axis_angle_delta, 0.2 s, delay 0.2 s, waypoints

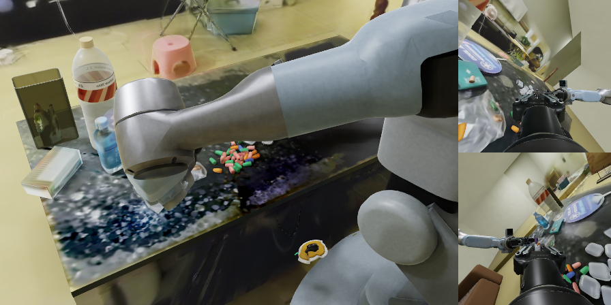R 521 57 117, 30 92 -23, 60 -38 -71, 16. L 532 76 123, 40 -90 -15, -60 -38 70, 4. Camera -129 682 762, 54 -55 -64, -71 -71 1

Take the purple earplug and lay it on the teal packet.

right position: -0.2 -4.4 0.3; rotation: -0.97 -0.12 0.20 6.8; gripper: 1.6
left position: 1.4 0.8 -0.6; rotation: 0.96 0.30 -0.01 5.9; gripper: 0.4
